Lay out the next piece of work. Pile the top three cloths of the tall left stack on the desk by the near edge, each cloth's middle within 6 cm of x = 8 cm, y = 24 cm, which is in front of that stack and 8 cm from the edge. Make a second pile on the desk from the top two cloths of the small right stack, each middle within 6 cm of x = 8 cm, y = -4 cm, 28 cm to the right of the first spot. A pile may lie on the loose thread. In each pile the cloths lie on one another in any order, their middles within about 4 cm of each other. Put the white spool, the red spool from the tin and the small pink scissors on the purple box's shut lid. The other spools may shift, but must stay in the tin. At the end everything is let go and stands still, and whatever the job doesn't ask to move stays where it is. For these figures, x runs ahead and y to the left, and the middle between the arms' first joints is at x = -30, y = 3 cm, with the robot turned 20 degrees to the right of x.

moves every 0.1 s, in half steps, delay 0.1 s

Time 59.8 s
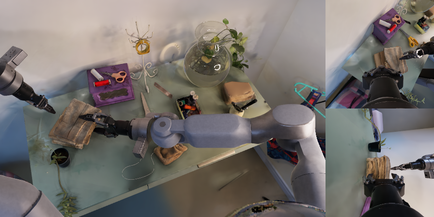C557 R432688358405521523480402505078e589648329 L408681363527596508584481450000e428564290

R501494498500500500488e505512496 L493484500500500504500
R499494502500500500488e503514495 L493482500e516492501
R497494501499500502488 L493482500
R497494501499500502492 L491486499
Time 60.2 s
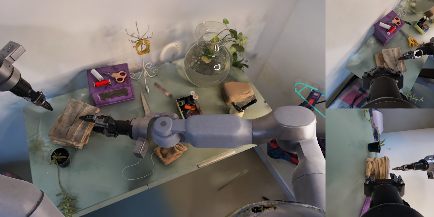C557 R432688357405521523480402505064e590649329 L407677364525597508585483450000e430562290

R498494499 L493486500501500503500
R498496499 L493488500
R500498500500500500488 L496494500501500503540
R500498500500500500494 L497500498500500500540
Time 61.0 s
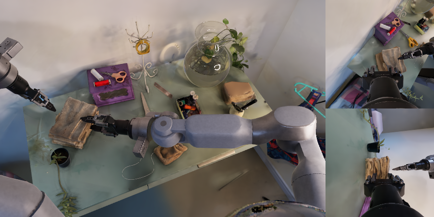C557 R432687357405521522480402505046e590649329 L406674364523597509585484449058e431561289

R498498499500500500488 L498500499500500500533
R498500499502500501488 L498500499500500500520
R500500500502500501488 L500500500500500500509
R500500500500500500494
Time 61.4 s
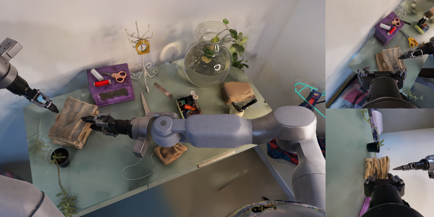C557 R432687357405520523480402505043e590649329 L406674364523597509585484449098e431561289

R500502500500500500494
R500502500500500500494
R498500499500500500504
R507490497 L500490500
R512480496 L500480500
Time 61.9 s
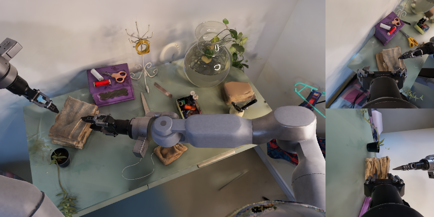C557 R432687357405520523480402505043e591649329 L406674364523597509585484449099e431561289

R515472498e521500497 L500472500
R514470500e521500497 L499472502
R508480498 L499484502
R503492499 L499494502
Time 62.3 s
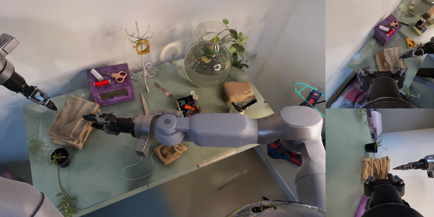C557 R434683357405521523480402505043e593648328 L406670364524597509585484449099e432560288

R502496501
R501496503
R501496503
R501498503
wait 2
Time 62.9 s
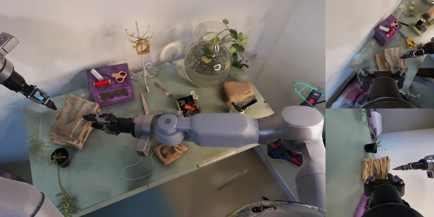C557 R435682356405520522480402505043e595648328 L406669364523597509585484449099e432560288

hold
R527494484501488498500
R551490468499476497500
R554490475500480496500
R551494468500478496500
R553492450499470497500
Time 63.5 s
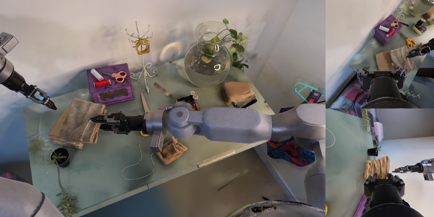C557 R443680351403522509478402502043e602644327 L406669364523597509585484449099e432560288

R544496468499480497500
R527502460500482496500
R518506431500474496500
R513506454502482497500
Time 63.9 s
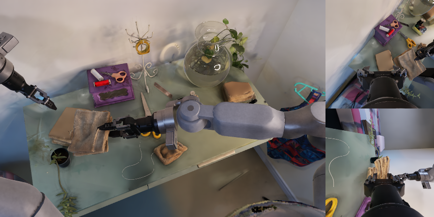C557 R450679342403524492476403499043e608640326 L406669364523597509585484449099e432560288

R501510458502486497500
R489514439500482496500
R487514435500482496500
R487514435500482496500
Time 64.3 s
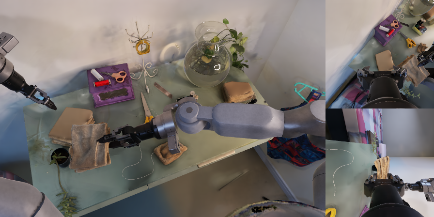C557 R450680332405527481474404495043e607639327 L406669364523597509585484449099e432560288

R487516430502482494500
R487516435500484496500
R491528450502486494500
R497544463503488492500
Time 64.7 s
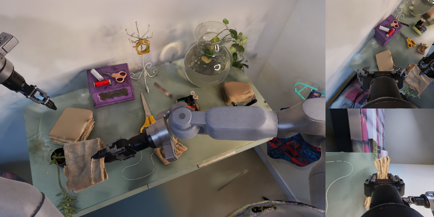C557 R448683320409530472471405491043e603638328 L406669364523597509585484449099e432560288

R505560482504494490500
R511568497502498489500
R515572507503500488500
R513572506503500488500
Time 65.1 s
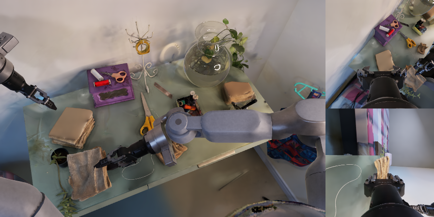C557 R449694318412536469466407488043e600640329 L406669364523597509585484449099e432560288

R507544500502498494514e497520498
R504522498e499518497
R502510497
R501504498499500497493
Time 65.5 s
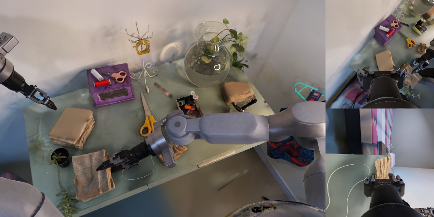C557 R450701318414540469463408487054e600642328 L406669364523597509585484449099e432560288

R501504498499500497491
R501504498500500500492
hold
hold
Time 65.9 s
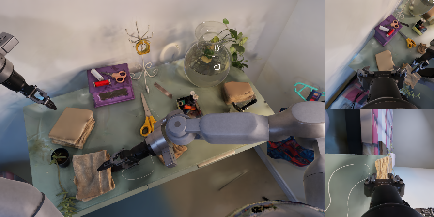C557 R450701318414540469462408487049e600643328 L406669364523597509585484449099e432560288

hold
hold
R495494497500500500512
R490488496500500500512
R487482494500500500524
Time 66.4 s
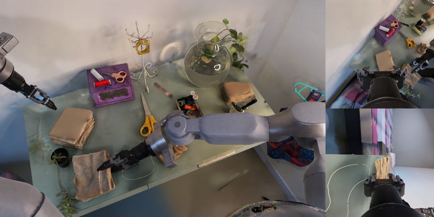C557 R450701318414540469462408487054e600643328 L406669364523597509585484449099e432560288

R485478493500500500518
R511484502502498501511
R535492512
R552498523
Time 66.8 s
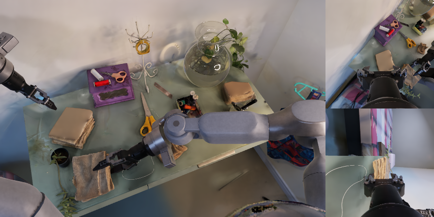C557 R450698318414540469462408487074e600641329 L406669364523597509585484449099e432560288

R553498521
R549480516
R546462517
R540428516
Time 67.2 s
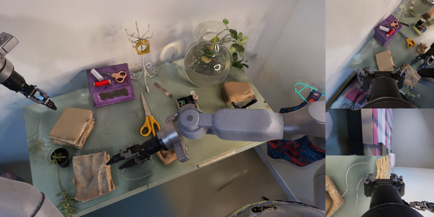C557 R460696322414540469462409487074e609638326 L406669364523597509585484449099e432560288

R537402516
R521430508
R507474504
R500500496
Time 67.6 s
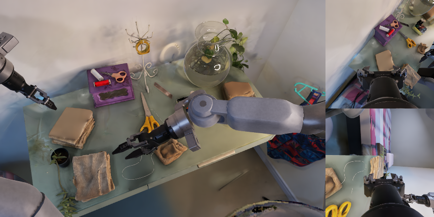C557 R466683324414540469462408486074e615630324 L406669364523597509585484449099e432560288

hold
hold
hold
hold
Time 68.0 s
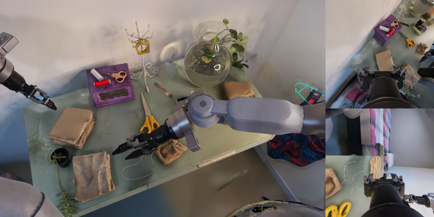C557 R466683324414540469462408486074e615630324 L406669364523597509585484449099e432560288

hold
hold
hold
hold
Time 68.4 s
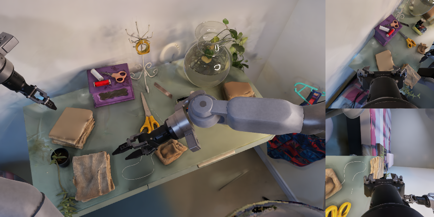C557 R466683324414540469462408486074e615630324 L406669364523597509585484449099e432560288

hold
hold
hold
hold
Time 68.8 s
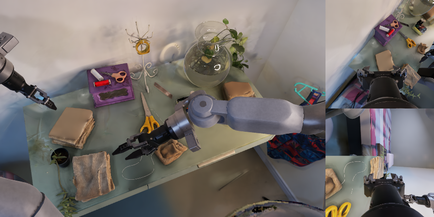C557 R466683324414540469462408486074e615630324 L406669364523597509585484449099e432560288

done
